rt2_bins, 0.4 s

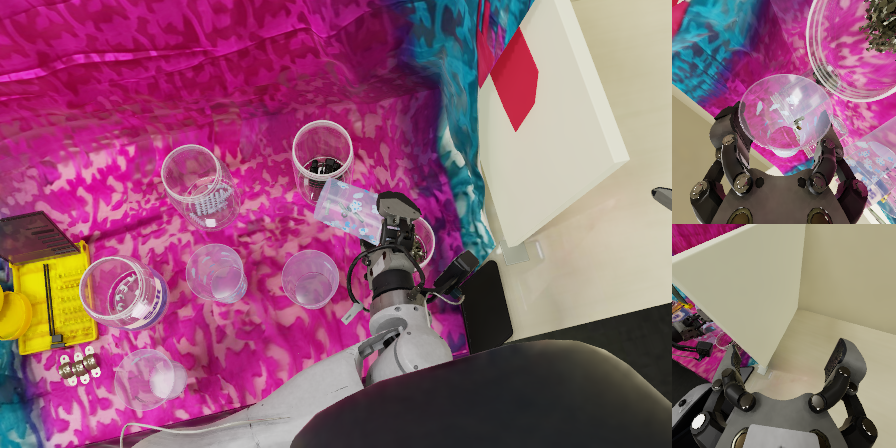R 354 -440 347, 88 39 -28, 40 -92 -2, 121. L 412 -83 169, 90 -12 -41, -32 46 -83, 86. Camera 195 36 1046, 25 -6 -97, -23 -97 0

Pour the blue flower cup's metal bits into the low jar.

0 128 128 128 128 128 128 0 125 121 129 153 111 120 97
